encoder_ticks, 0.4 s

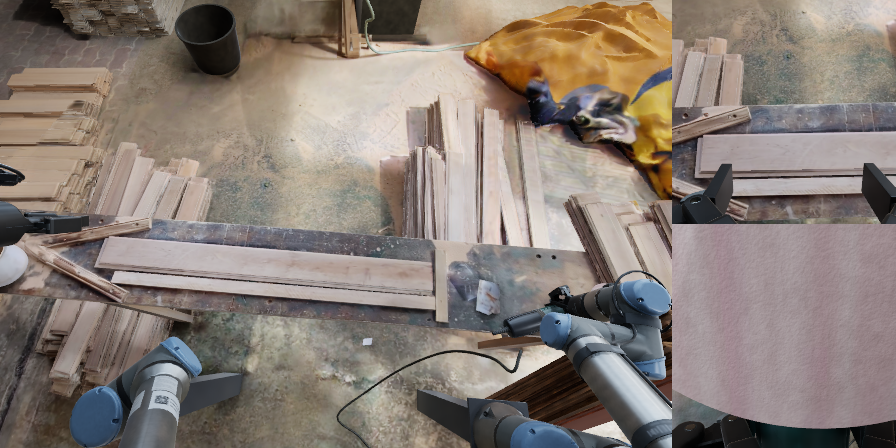R joints -98 -86 -141 -43 90 62, 318 -658 36, 0 0 -100, -95 -33 0, 59. L joints -46 -54 -110 -85 71 41, 375 539 414, 47 -1 -88, -3 -100 0, 87. Camera 154 -26 1013, 38 3 -92, 7 -100 0
934,1068,447,1560,3071,2755,59,1526,1429,795,1079,2853,2519,87

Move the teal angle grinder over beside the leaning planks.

934,1063,443,1570,3071,2755,88,1526,1429,795,1079,2853,2519,87
